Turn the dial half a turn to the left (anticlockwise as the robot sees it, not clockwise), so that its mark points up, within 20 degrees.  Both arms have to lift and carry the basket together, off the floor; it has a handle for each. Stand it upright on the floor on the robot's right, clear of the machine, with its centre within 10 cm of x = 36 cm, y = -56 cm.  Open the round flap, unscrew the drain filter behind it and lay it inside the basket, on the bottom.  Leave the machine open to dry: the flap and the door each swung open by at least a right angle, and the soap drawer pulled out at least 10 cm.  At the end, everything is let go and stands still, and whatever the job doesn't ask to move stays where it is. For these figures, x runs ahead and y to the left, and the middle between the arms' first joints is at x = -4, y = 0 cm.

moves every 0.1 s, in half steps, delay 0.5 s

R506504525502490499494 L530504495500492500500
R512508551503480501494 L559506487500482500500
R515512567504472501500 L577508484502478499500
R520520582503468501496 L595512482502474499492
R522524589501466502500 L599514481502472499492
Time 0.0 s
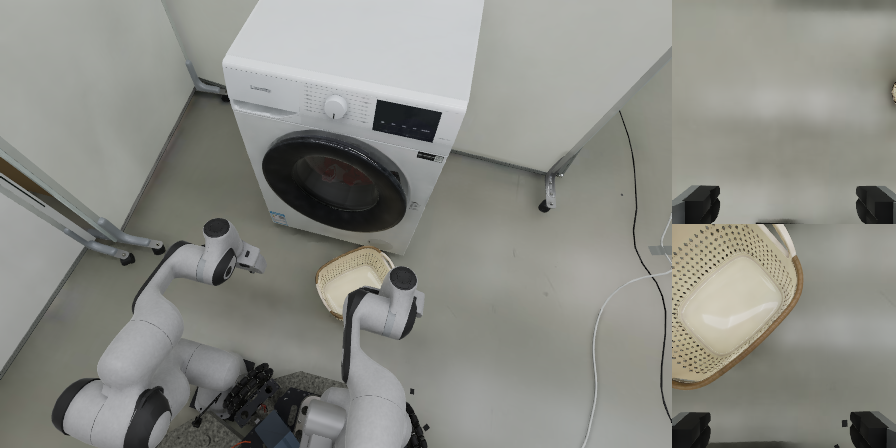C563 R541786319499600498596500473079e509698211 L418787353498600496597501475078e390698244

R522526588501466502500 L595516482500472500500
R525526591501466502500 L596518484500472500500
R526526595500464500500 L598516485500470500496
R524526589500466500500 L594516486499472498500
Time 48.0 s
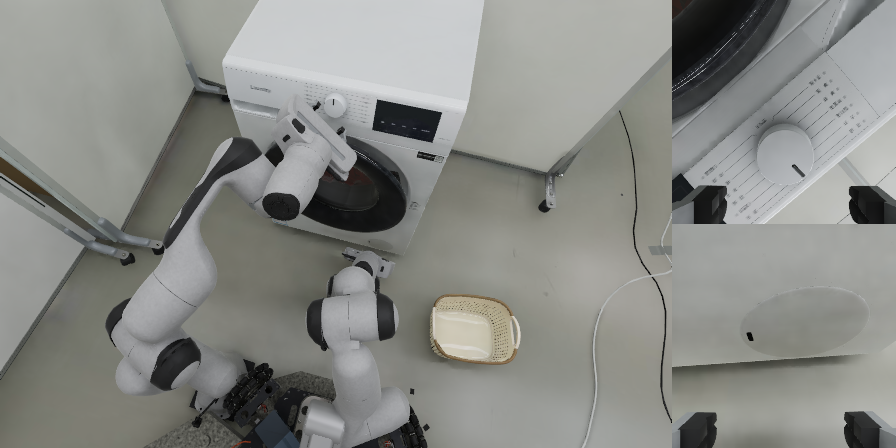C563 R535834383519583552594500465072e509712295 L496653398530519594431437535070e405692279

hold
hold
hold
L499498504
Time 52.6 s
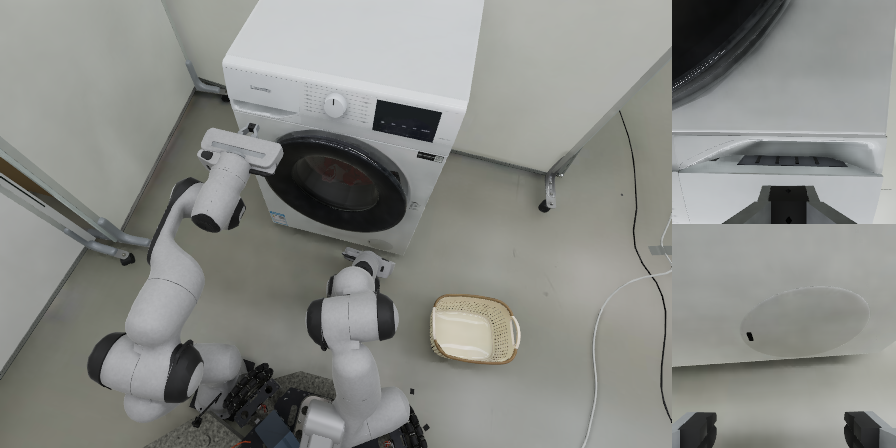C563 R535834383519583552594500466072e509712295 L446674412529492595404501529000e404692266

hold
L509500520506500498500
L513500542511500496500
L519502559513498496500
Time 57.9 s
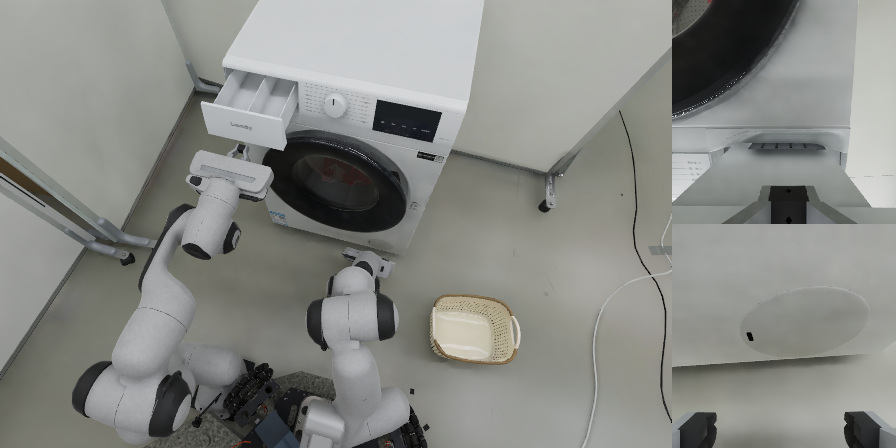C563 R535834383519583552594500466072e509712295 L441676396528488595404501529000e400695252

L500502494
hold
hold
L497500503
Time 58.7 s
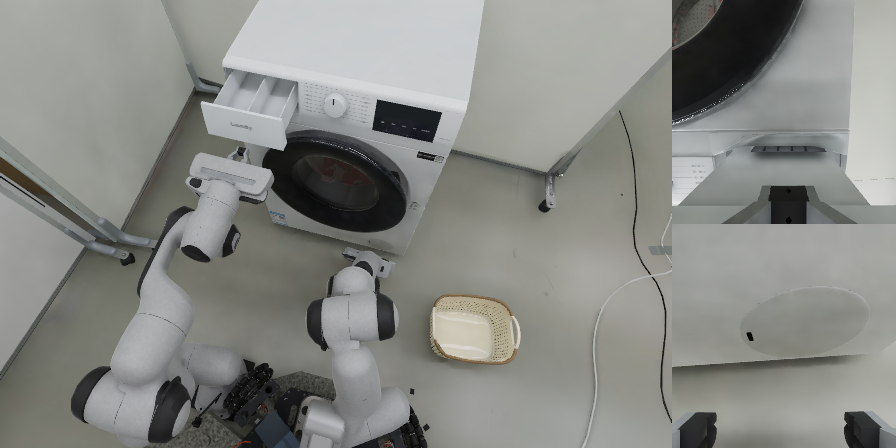C563 R535834383519583552594500466072e509712295 L441677394528491596404500528000e400696250

hold
hold
hold
L488508476
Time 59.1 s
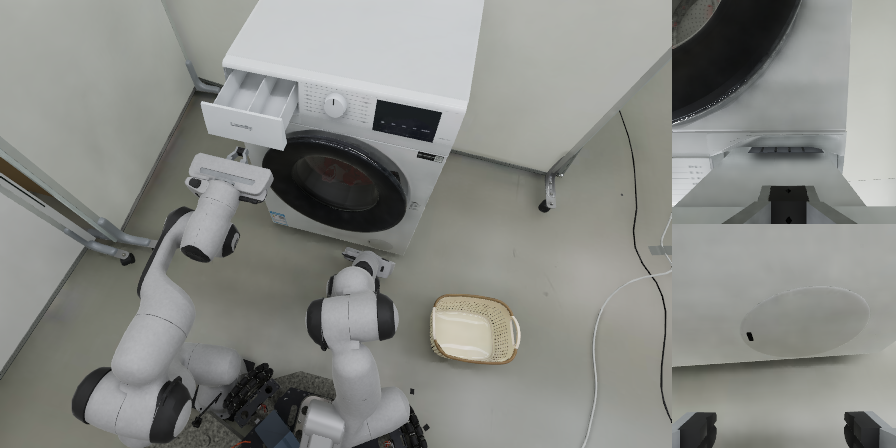C563 R535834383519583552594500466072e509712295 L440677395527491596404500527000e400696249

L476518451
L474520445
L459526431
L450530422500498500500
L430532434498492501500
L414532448496486499500
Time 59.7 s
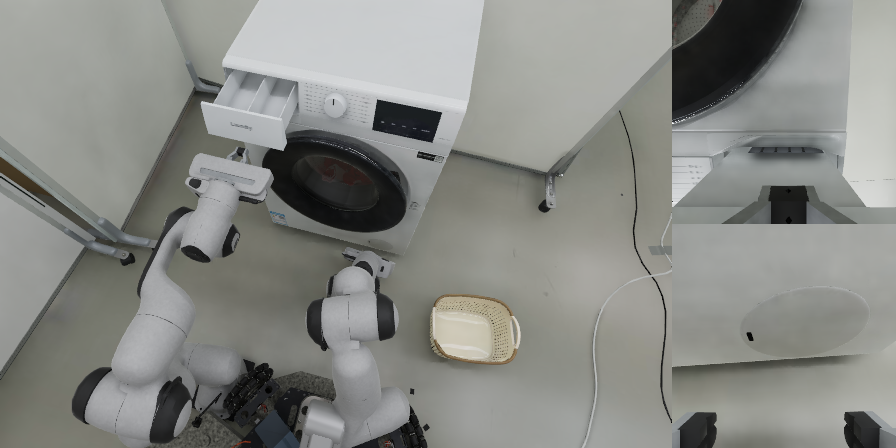C563 R535834383519583552594500466072e509712295 L440677394527491596404501527000e400696249

L409532464496482501500
L403528479496478501500
L398526491495476504500
L396524498495474504500e518514477
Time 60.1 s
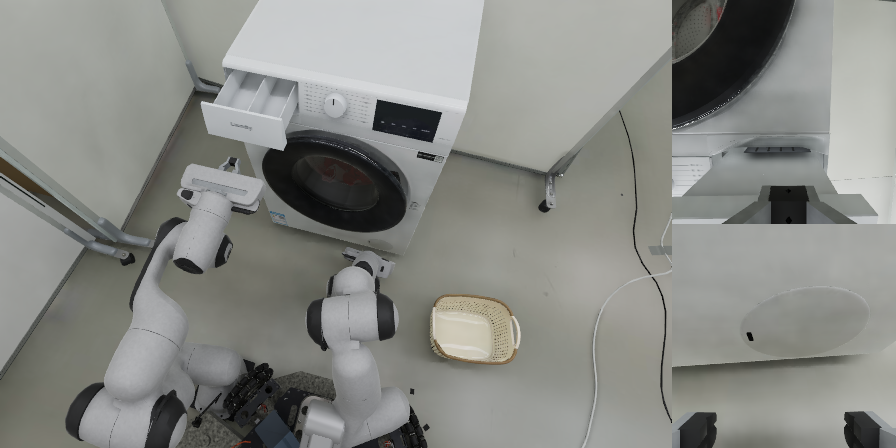C563 R535834383519583552594500466072e509712295 L434680388525491596403500525000e398699242

L420516499495480504500
L422516498497480503500
L419516497495480504500
L405518499495476504500
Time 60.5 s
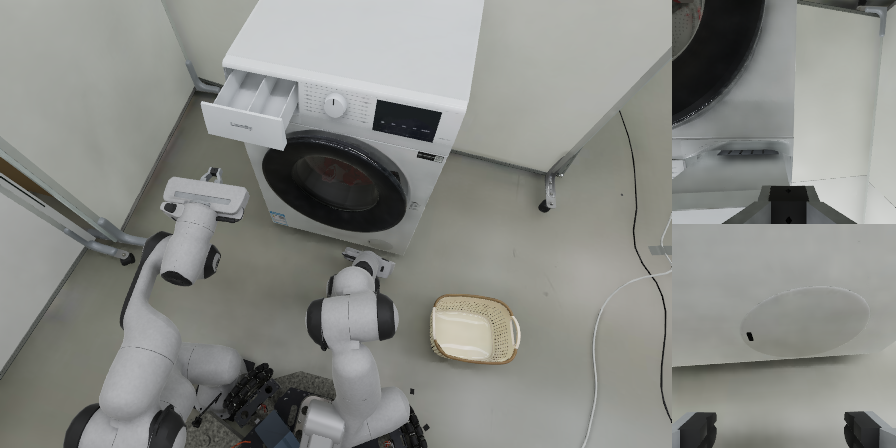C563 R535834383519583552594500466072e509712295 L422684384516492598401502517000e398702234

L421516496495480504500
L418516493495480504500
L417516489495478504500
L405518484495476504500
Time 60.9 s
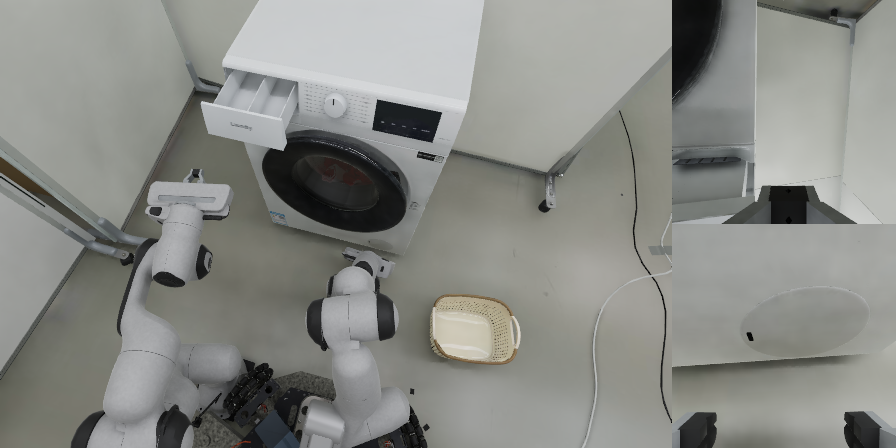C563 R535834383519583552594500466072e509712295 L409686384505494600400503506000e401703233

L424514485497480503500
L424516480495480504500
L421516477495478504500
L409518472495476504500
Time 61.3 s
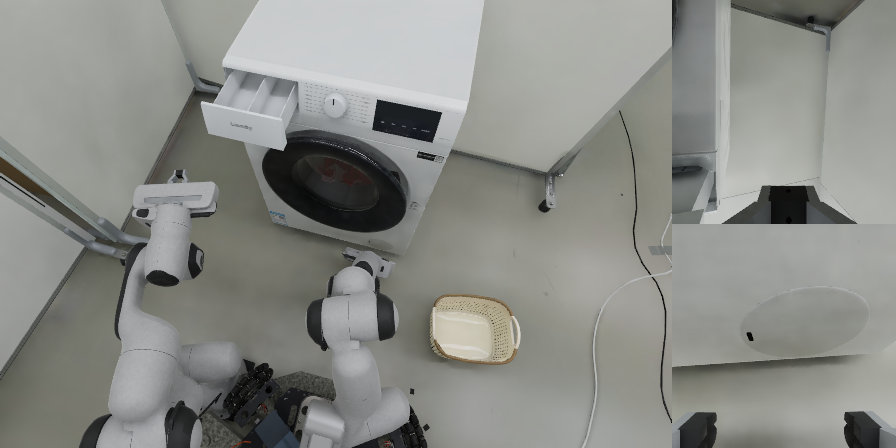C563 R535834383519583552594500466072e509712295 L397688385495496600400503495000e405704233

L429514475495480504500
L429516470495480504500
L428516464494480502500
L418518459494476502500
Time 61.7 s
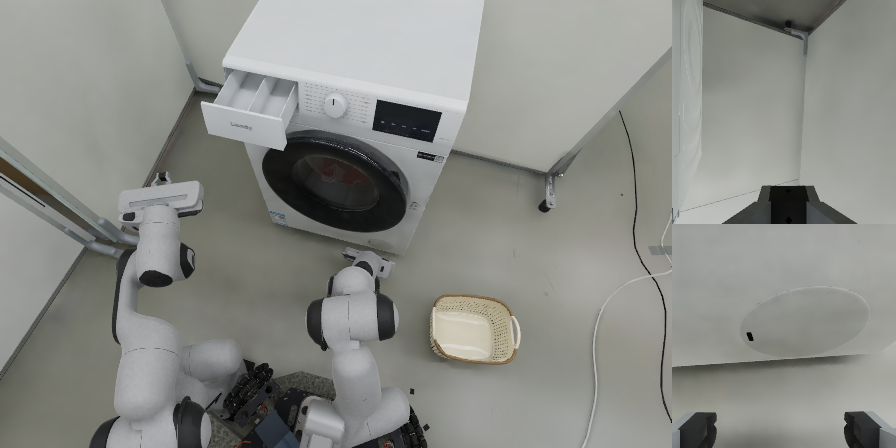C563 R535834383519583552594500466072e509712295 L385690384484498599401503484000e410704234

L434516465494480502500
L431516461494480502500
L428518460494478502500
L418518455494476502500
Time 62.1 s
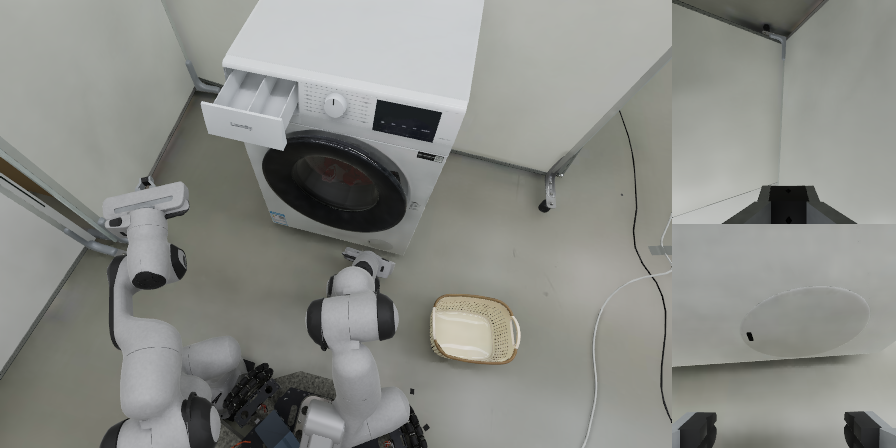C563 R535834383519583552594500466072e509712295 L373692382473500596404503473000e414704234

L433516463494480502500
L434516458494480502500
L433518454494480502500
L424518447494476502500
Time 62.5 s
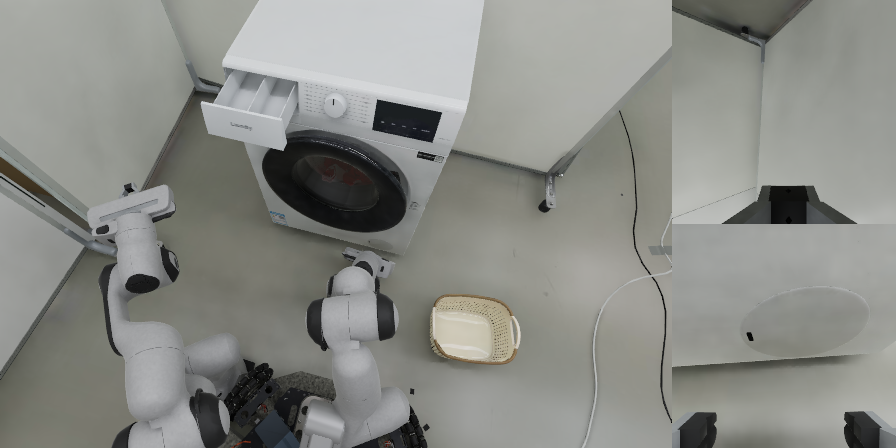C563 R535834383519583552594500466072e509712295 L362694377462502593407503462000e419705235

L440516456494482502500
L440516452494480502500
L439516446494478500500
L429518437494476500500
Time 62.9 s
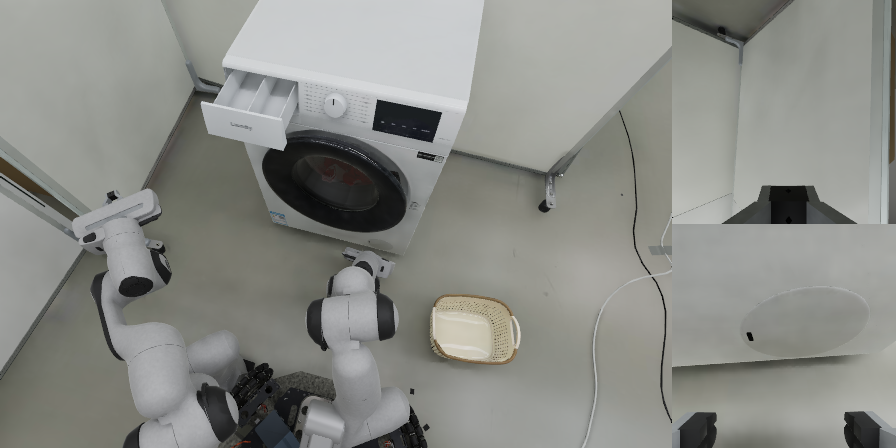C563 R535834383519583552594500466072e509712295 L351696372452504588412503452000e424706237

L447514448494480502500
R503502510 L451516444494480502500
R505506522 L449518441494480500500
R509508533 L442520430494476500500
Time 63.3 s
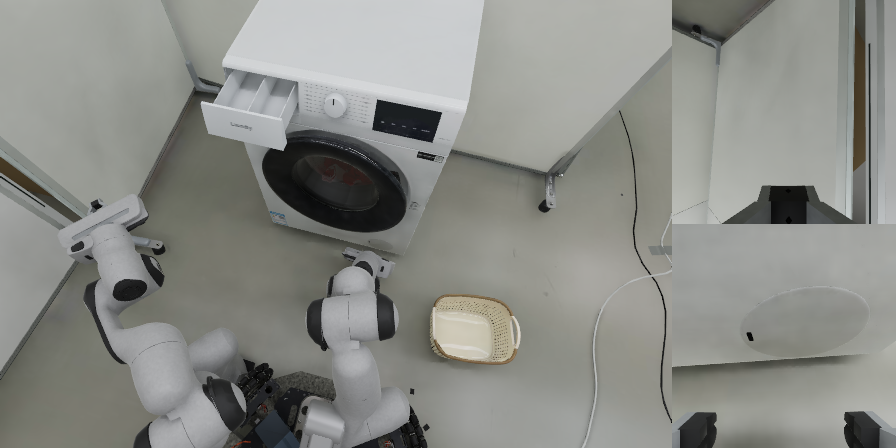C563 R535834383519583552594500466072e509712295 L341698366443505582418503443000e428706239

R507510529 L456516443494482500500
R506512532 L455516439494480500500
R505514534 L454516435494480500500
R503514537 L448516429494478500500
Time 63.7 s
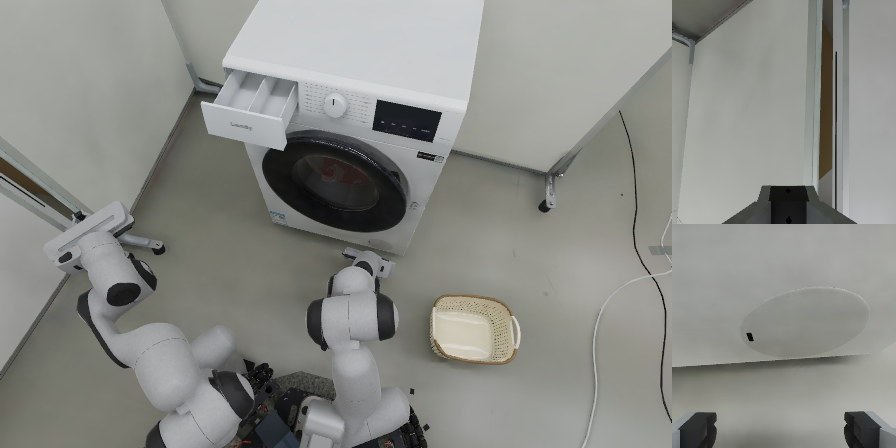C563 R535834384519583553594500466072e509712296 L331700359434507575425503434000e432706242

R504512532 L457516438494480500500
R503512528 L463514445494482500500
R502510527 L470512453496486499500
R501510523 L474512458496488499500
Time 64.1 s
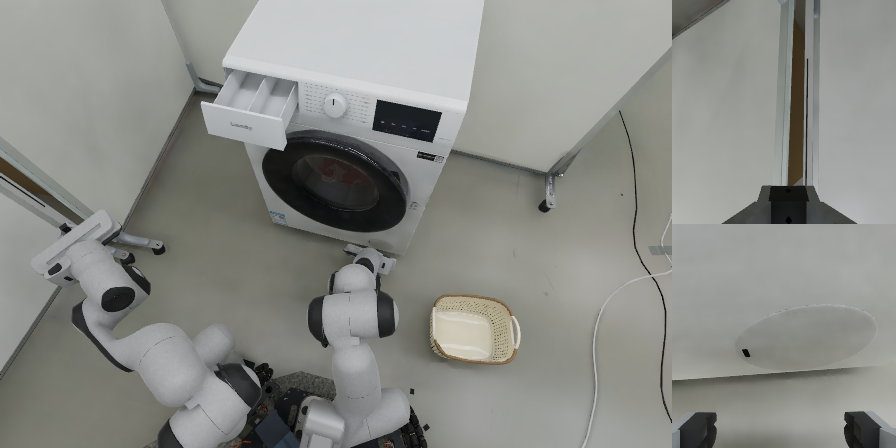C563 R537835388520582553594500465072e509714298 L323702351427509567433503426000e436707246

R500508521 L478510463496490499500
R499506517 L481510468494492500500
R499506515 L485508473494492500500
R498504513 L486506477496494499500
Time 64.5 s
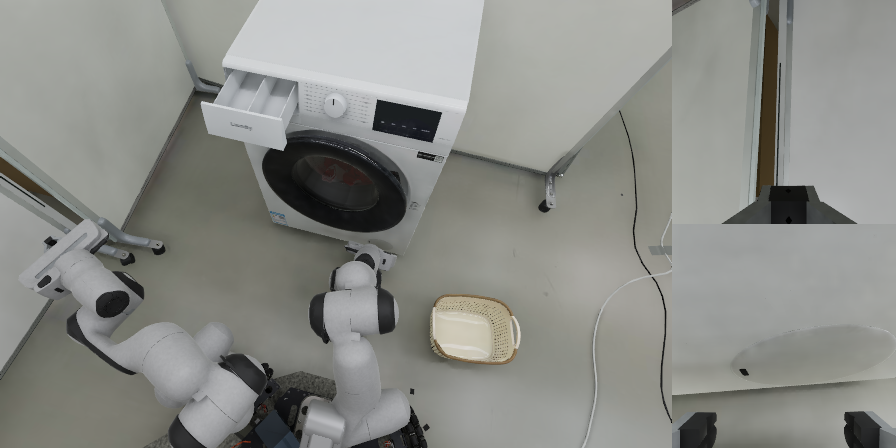C563 R538836392520582553594500465072e510716300 L315704342420511559441503419000e439707250

R497504511 L487506479496494501500e501500502
R499504511 L489506480496496501500
R499504511 L488506483494496502500
R499504509 L492506488
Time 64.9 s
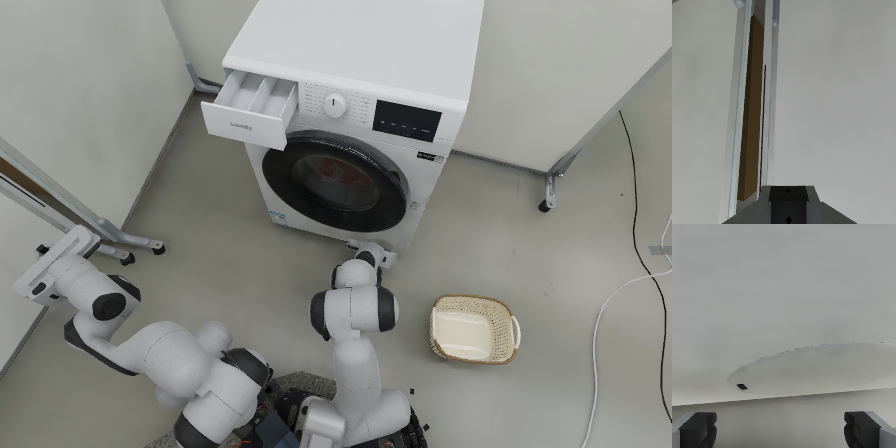C563 R538837394520582553594500465072e510718302 L312705337417512554446503416000e441707252

R498502507 L493504492
R496502506 L496504495
R495500504 L497504497
R497500503 L497504497
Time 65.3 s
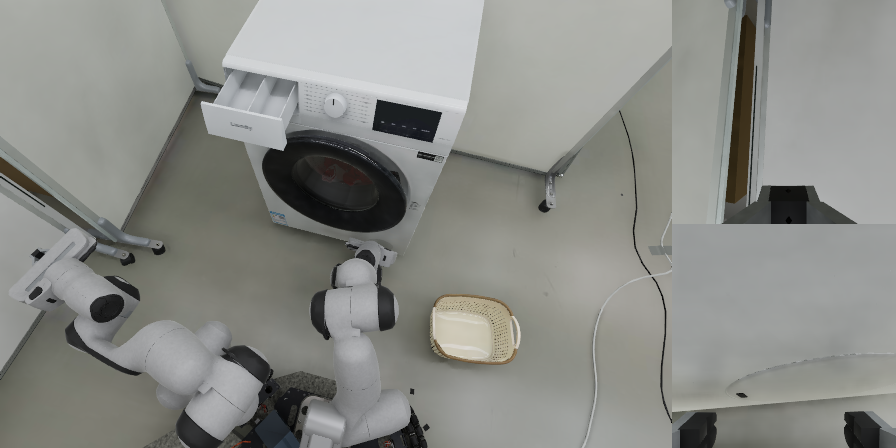C563 R539837396520582553594500465072e510719302 L310706334415513551449503414000e442707253

L497504497
L497504499
hold
hold
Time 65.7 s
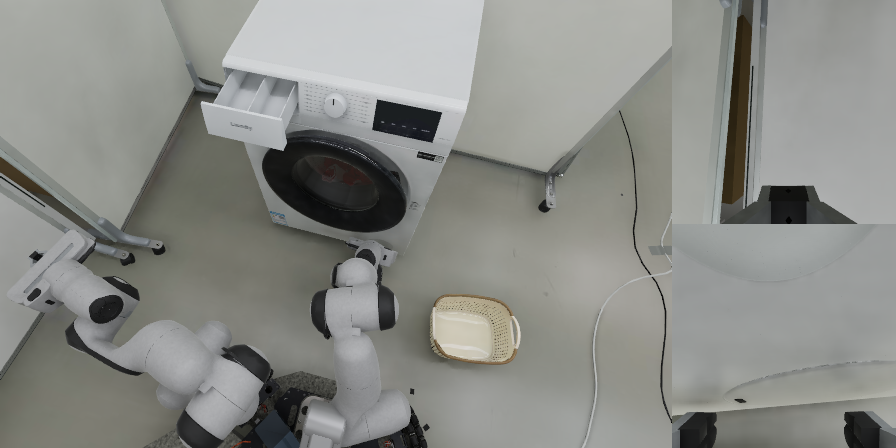C563 R539838396520583553594500465072e511719303 L309706333415513550450502414000e442707254

hold
hold
hold
hold
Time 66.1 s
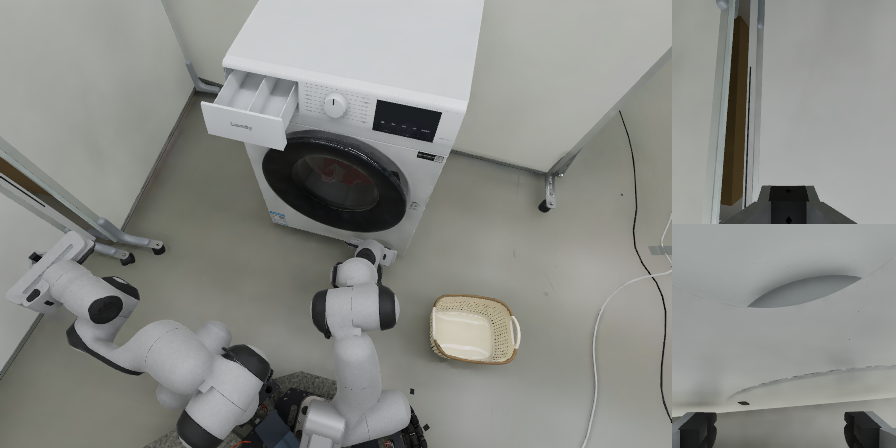C563 R539838397519583552594500465072e511719303 L308706333414513550450501414000e442707254

hold
hold
hold
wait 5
R502498499
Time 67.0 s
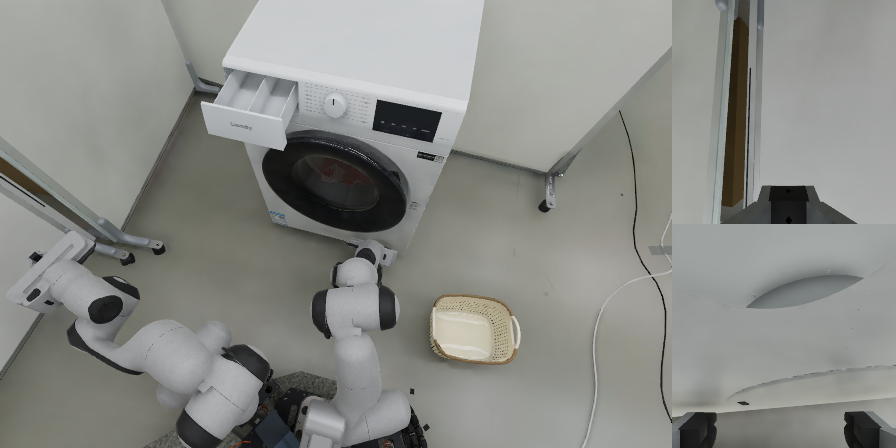C563 R539838397519583552594500465072e511719303 L309706333414513550450500414000e441707254

R503496501
R506496500
R508494499
R512494498
R512494498
R512494498
R512494498
R510494499
R512494498
R516494499
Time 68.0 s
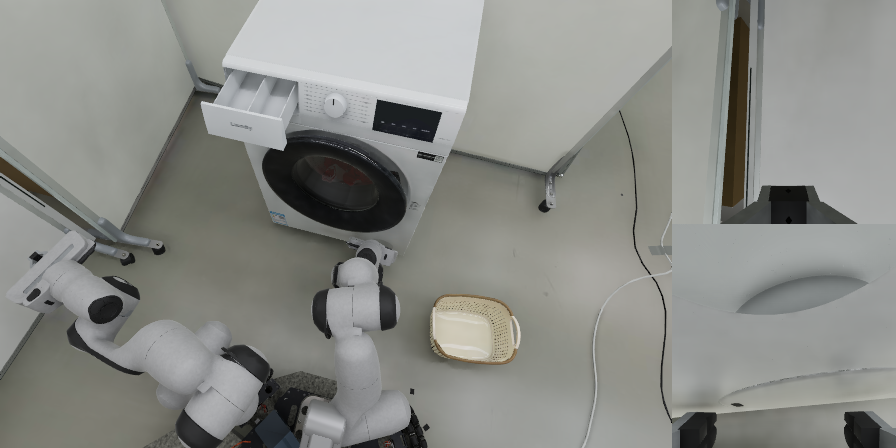C563 R540838397520583552594500465072e511719303 L309706333415513550449500414000e441707253

R518494498
R518494498
R518494498
R517494494
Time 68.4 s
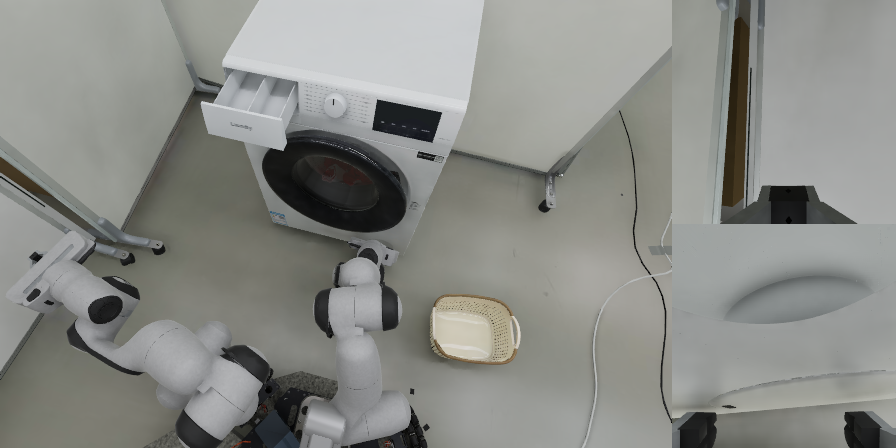C563 R540838397519583552594500465072e513719303 L309706333415513550449501414000e441707253

R515494489
R513494483
R513494475
R510494467
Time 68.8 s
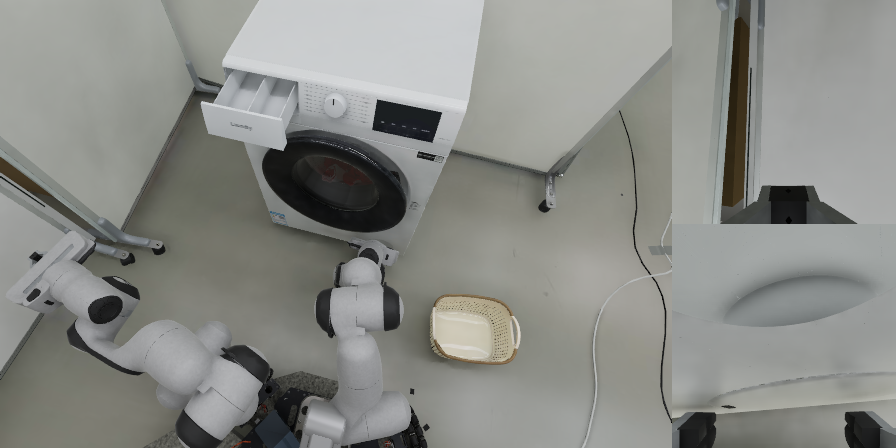C563 R541838397519583552594501466073e513719303 L309706333415513550449501414000e441707253

R510494459
R511494455
R509494451
R513492448
R514492445
R514492445
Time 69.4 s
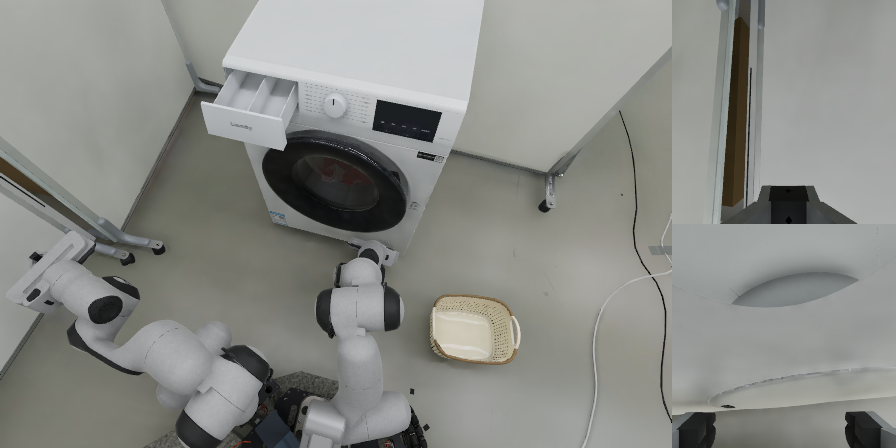C563 R540838396518583552594501466073e514718303 L309706333415513550449501414000e441707253

R516492446
R517492455
R513492462
R509492468
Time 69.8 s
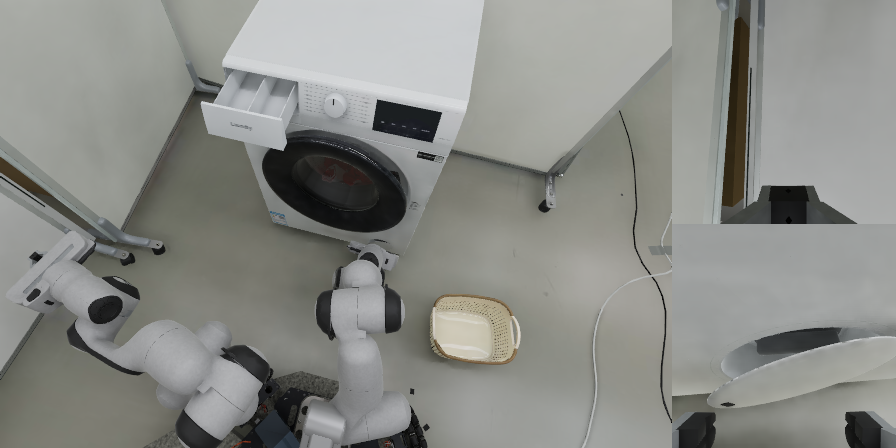C563 R540838391518584552594501466073e514717301 L309706333415513550449501414000e441707253

R507492475503498495500
R500492481503498495500
R494490487503498495500
R487490492504498494500
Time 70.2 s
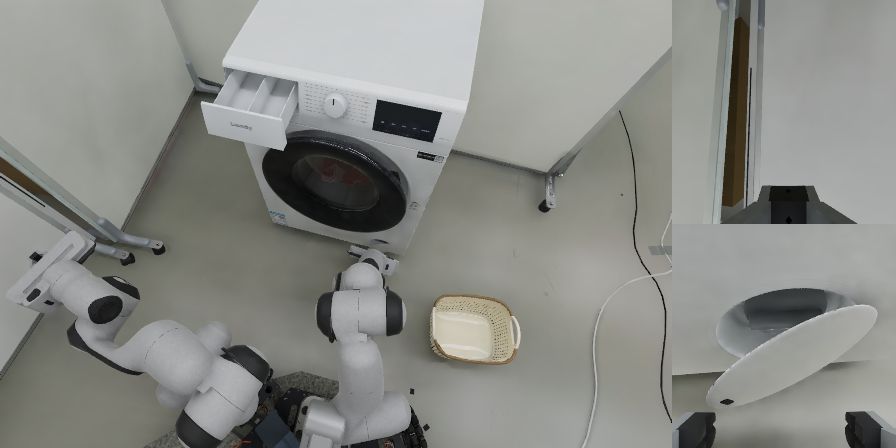C563 R540838386518584551594501465073e514715299 L309706333415513550449501414000e441707253

R487490494504498494500
R489490493504498494500
R495490491504500494500
R499490492504500494500
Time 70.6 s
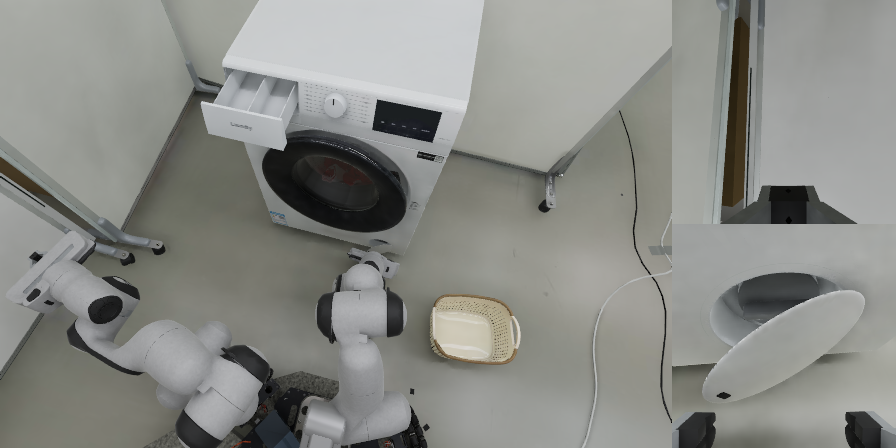C563 R540838384518584551594501465073e514715299 L309706333415513550449501414000e441707253

R501490491504500494500
R501490491504500494500
R499492490
R498496492
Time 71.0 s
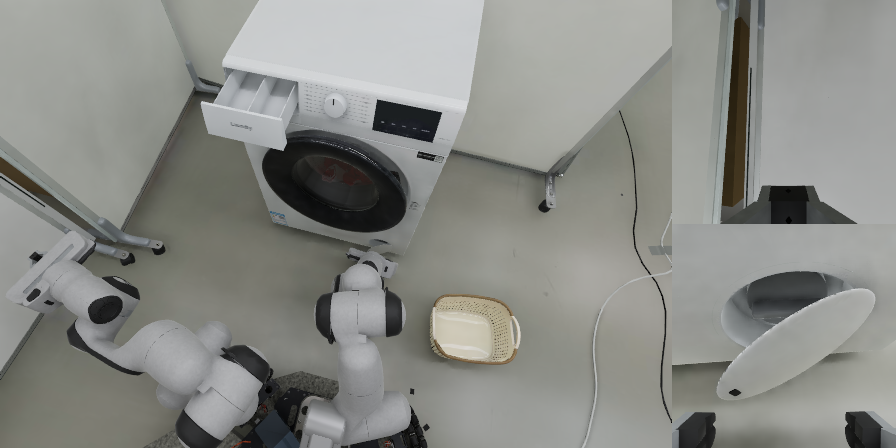C563 R538838384518584551594501465073e513715299 L309706333415513550449501414000e441707253

R498496494
hold
hold
hold
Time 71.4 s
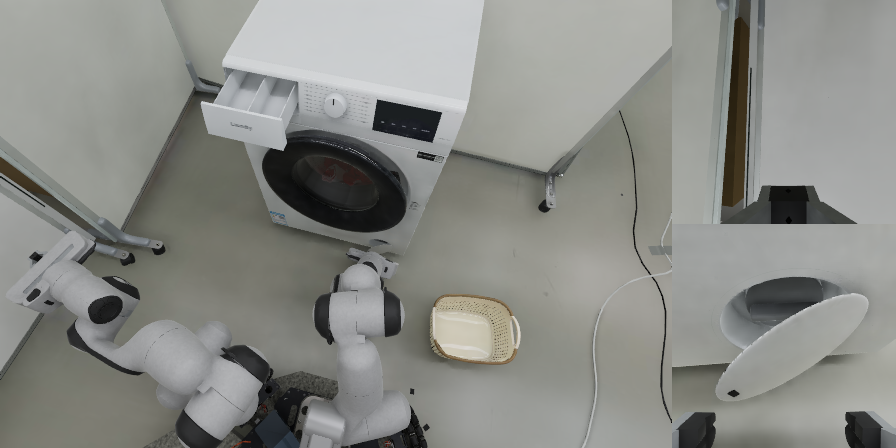C563 R539838384519583552594501465073e513714299 L309706333415513550449501414000e441707253

hold
hold
hold
hold
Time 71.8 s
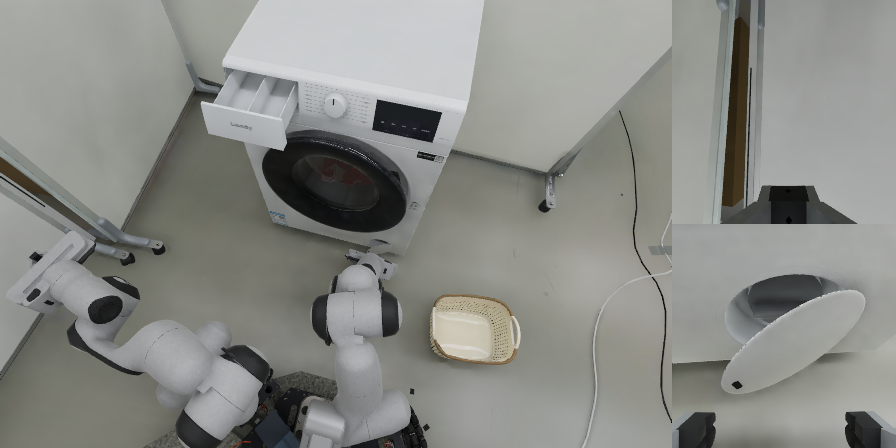C563 R538837383520582553594500465073e511714298 L309706333415513550449501414000e441707253

R502502514
R505502528
R509502535
R515504541
R519508532
R523512524
R520516510
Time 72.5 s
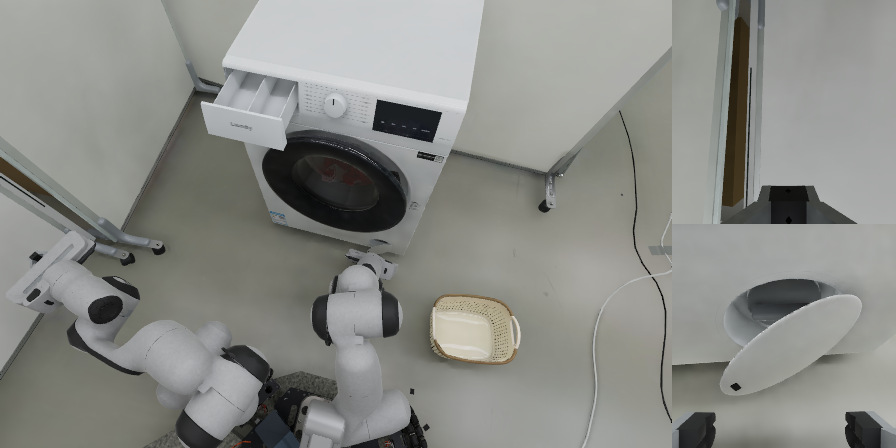C563 R539837383520582553594500465073e512714298 L309706333415513550449501414000e441707253

R515518501
R519518488
R523518474
R530518457
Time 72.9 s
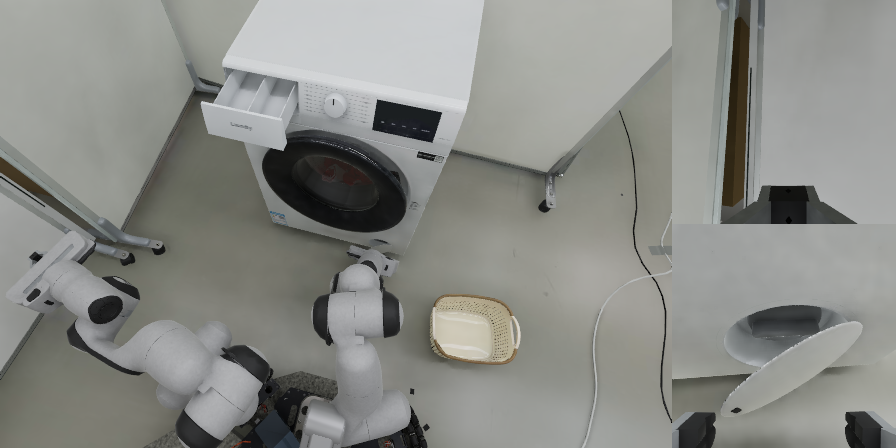C563 R540835386520582554594500465073e512714298 L309706333415513550449501414000e441707253

R539514443
R546512435496498501494
R554508432498500501494
R554500439500498500487
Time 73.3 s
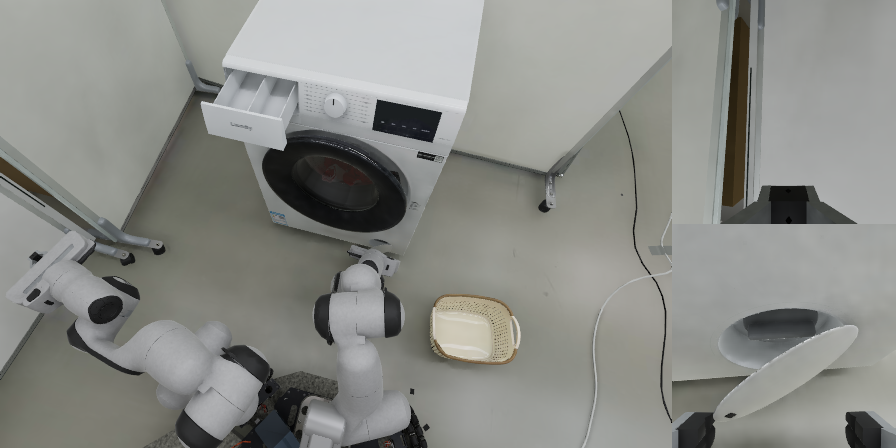C563 R541835386520582554594500465074e513714298 L309706333415513550449501414000e441707253

R549496442501496502487
R546494454501496504494
R547494462501496504496
R545494475501496504487
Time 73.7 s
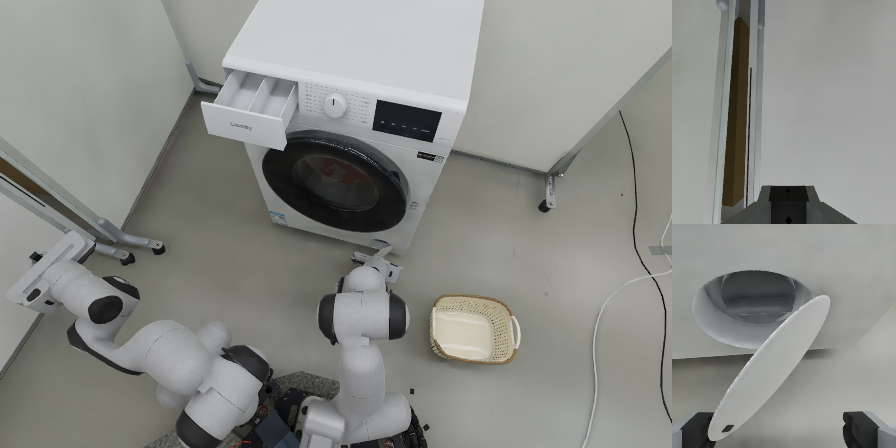C563 R545837379521583552593499464067e516713297 L309706333415513550449500414000e441707253

R541496483501496504490
R533498491503496503509
R528498497
R515500500
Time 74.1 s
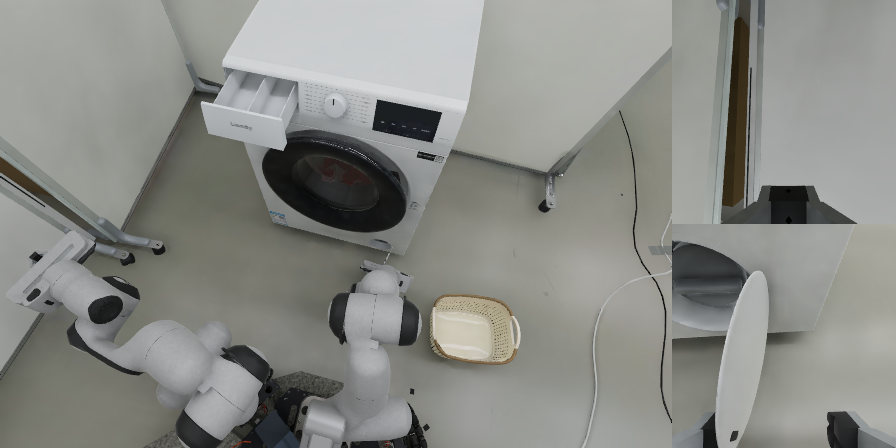C563 R554838370521583552593498464051e523711295 L309706333415513550449500414000e441707253

R505500503
R485500500501496502505
R470500497501496502505
R458496480503496501510
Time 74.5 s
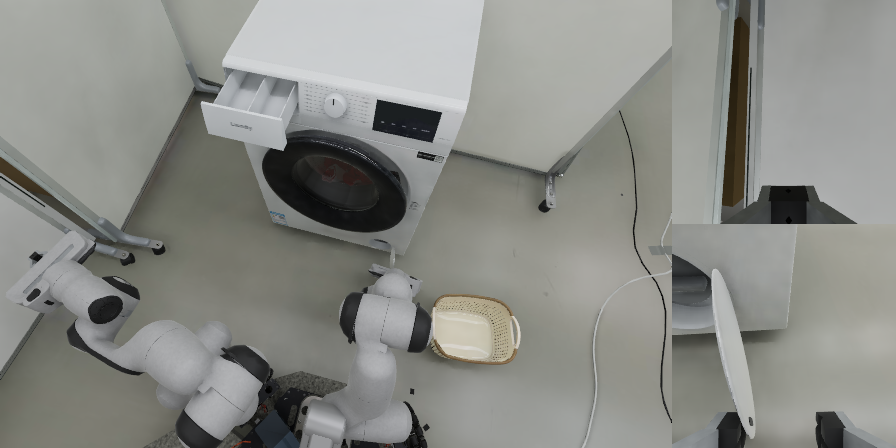C563 R561837367521583552593499464039e529710294 L309706333415513550449500414000e441707253

R449490464502496499507
R431488474503492491515
R417486489503486482511
R425486503503486482507
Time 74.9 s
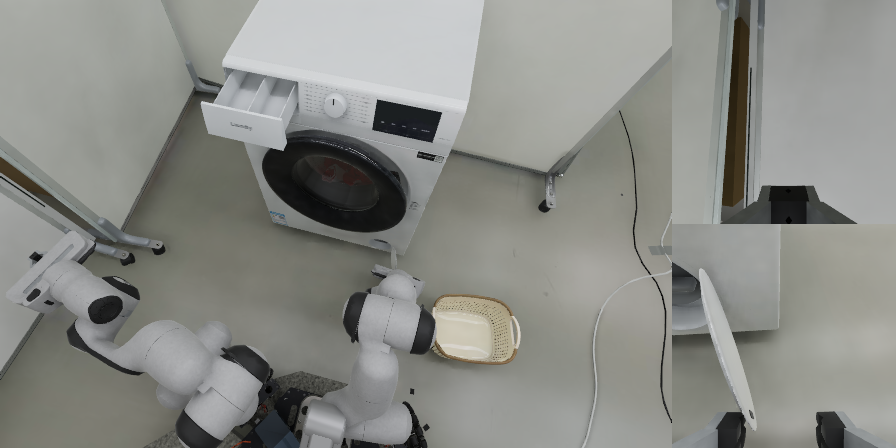C563 R563837366521583552593499464041e530710293 L309706333415513550449500414000e441707253

R423490521503482478511
R428494532504482473511
R445498532505484475507
R444508549504482473500
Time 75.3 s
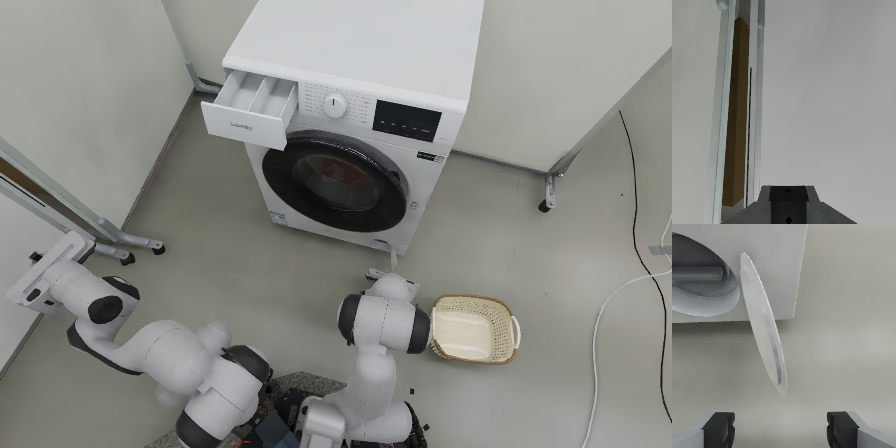C563 R556836363521582553594497467055e526709292 L309706333415513550449500414000e441707253

R448516567505482471500
R466518564506486473500e405558537
R468522576506486473505e406568541
R475526578506486473505
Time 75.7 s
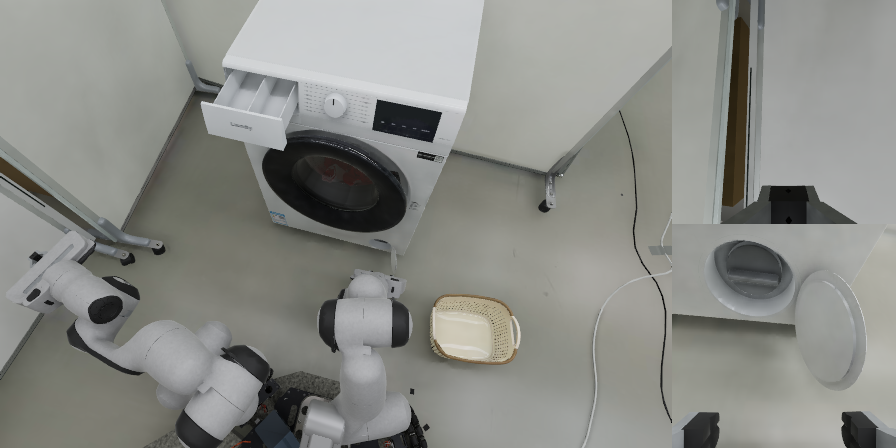C563 R543834365525579556596488475069e514709293 L309706333415513550449500414000e441707253

R477526579507486475500
R485524564505490482500
R487522557505492484500
R491520551503492484500e446554522
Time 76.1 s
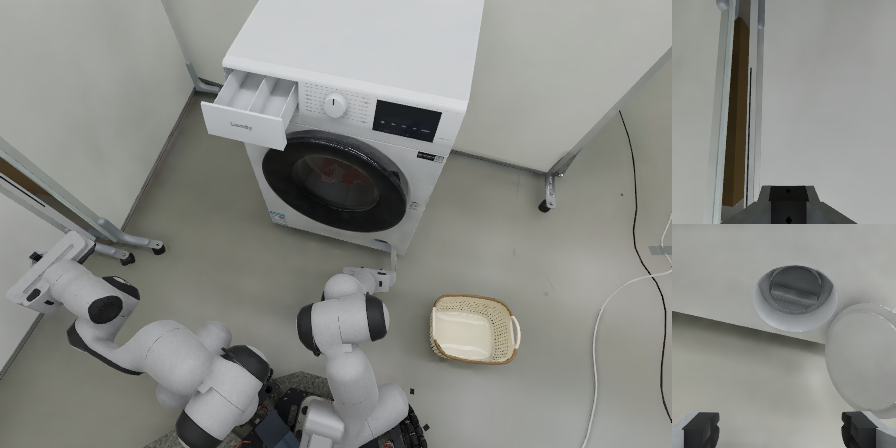C563 R535833370528576559596477483069e502712294 L309706333415513550449500414000e441707253

R491518549503492484500e445552518
R488518546502492487500
R486520540501494489500
R487522538501496491500
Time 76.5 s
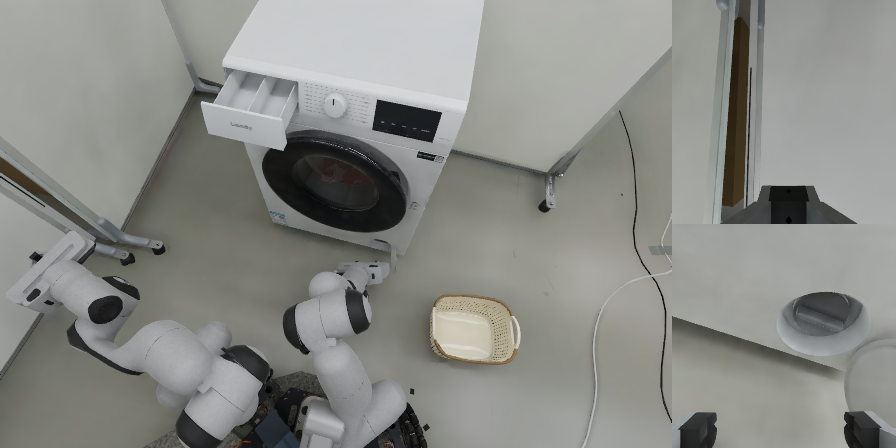C563 R531835378531572562594469489072e493718297 L309706333415513550449500414000e441707253

R490522535502496493500
R490520535500498494500
R491520532500498494500e463540510
R494518527e465536507
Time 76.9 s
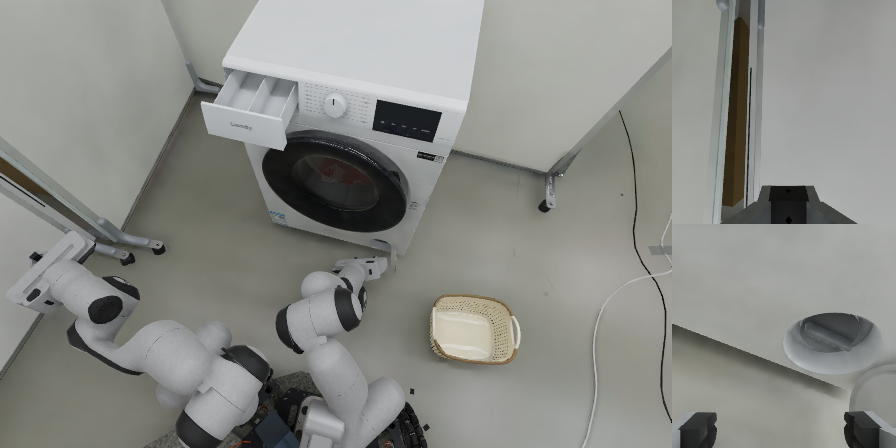C563 R530835382533569565592463492072e488722298 L309706333415513550449500414000e441707253

R494518521
R495520518
R497520516
R497520516
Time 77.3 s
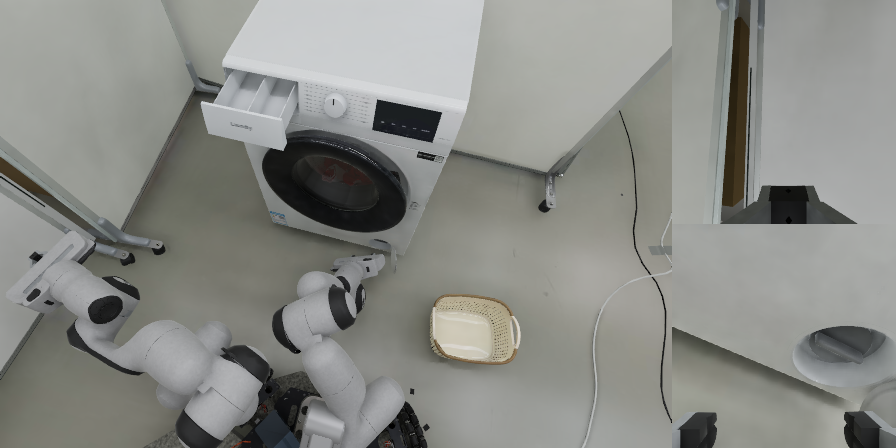C563 R528836385534567566591460494072e485725299 L309706333415513550449500414000e441707253

R497518516
R496516514
R497514509
R499508504
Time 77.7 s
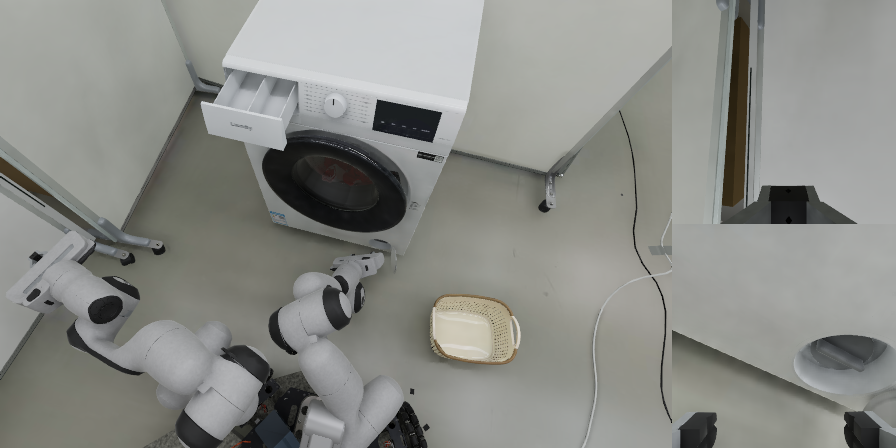C563 R528836386535566567591458495072e483727299 L309706333415513550449500414000e441707253

hold
hold
R499496498
R499496498
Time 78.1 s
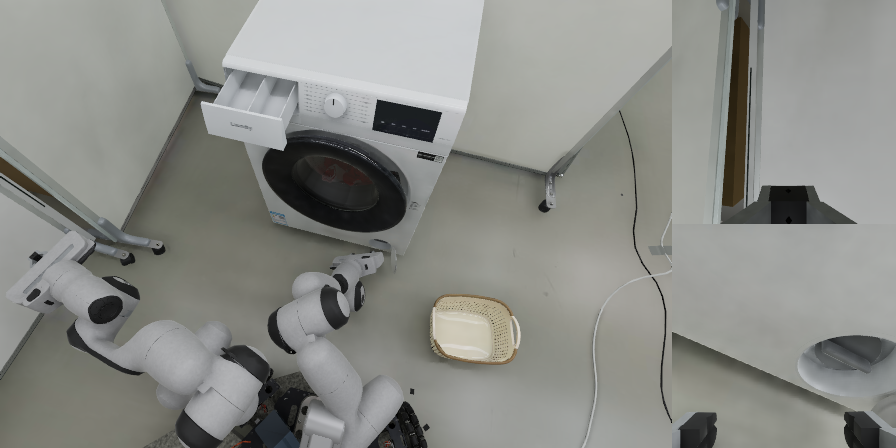C563 R528837388535567566591458494072e482728299 L309706333415513550449500414000e441707253

R497496499
R497496499
R499496498
R499496498
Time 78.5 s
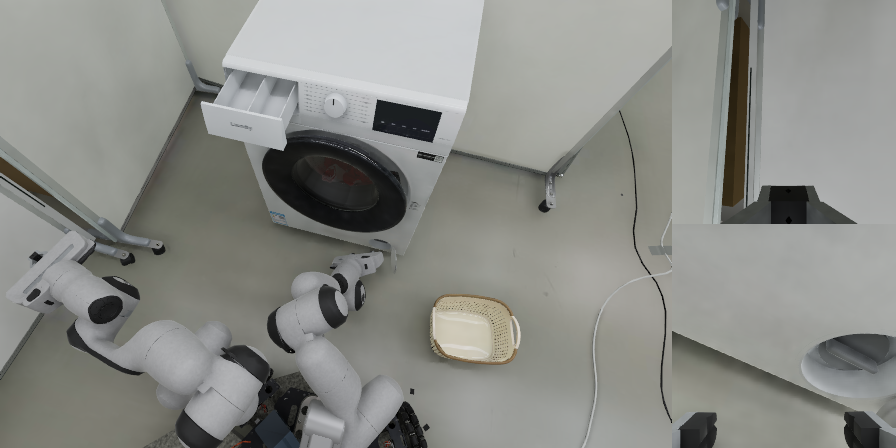C563 R528838389535567566591458494072e481730300 L309706333415513550449500414000e441707253

R499496498
R499496498
R501498516500500500505
R505500534500500500505
R508504552
R511506561
R515510552
R517516547
R517520541
R514520531
R511520528
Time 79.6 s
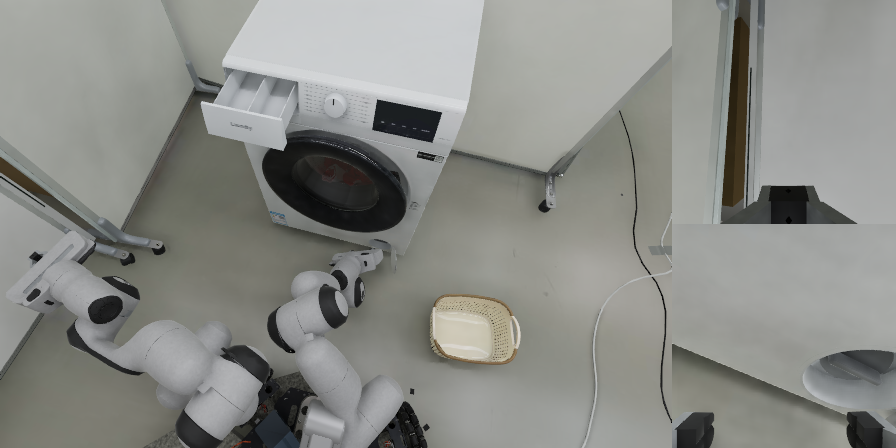C563 R527837392535567566591459494075e481730300 L309706333415513550449500414000e441707253

R510520526
R510520526
R510520526
R509522522
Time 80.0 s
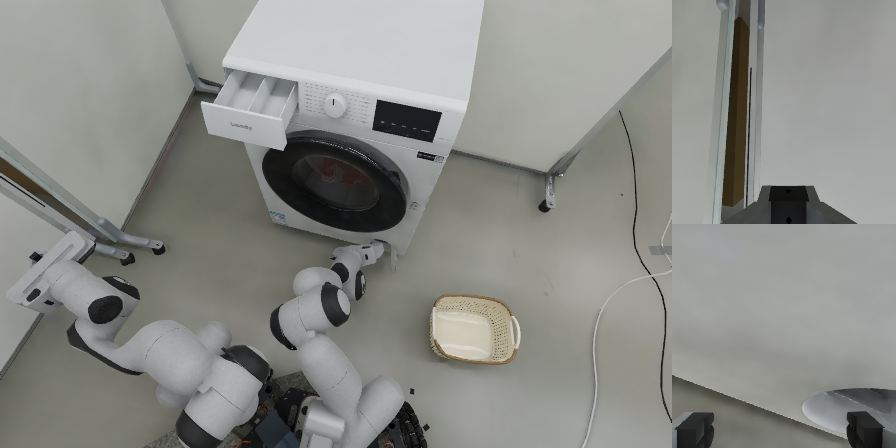C563 R528837398534567566591459494075e482731302 L309706333415513550449500414000e441707253

R508526518
R506528513
R504530511
R503526510
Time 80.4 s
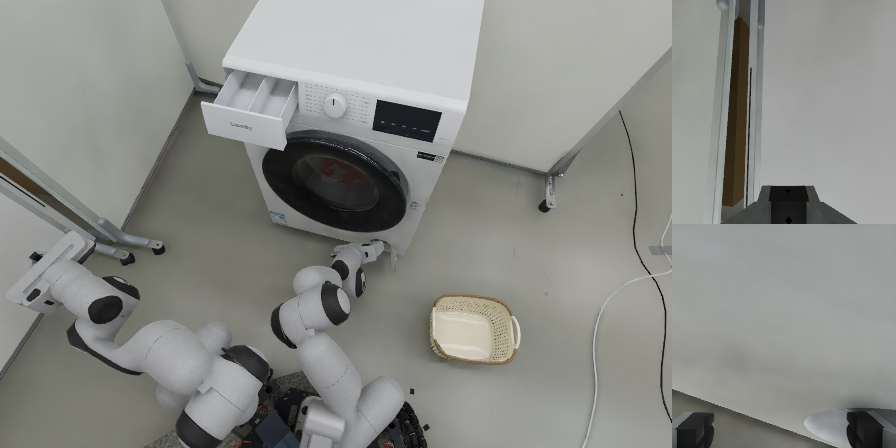C563 R528838400535567566591459494075e482733303 L309706333415513550449500414000e441707253

R503524510
R502520508
R504518507
R504518507
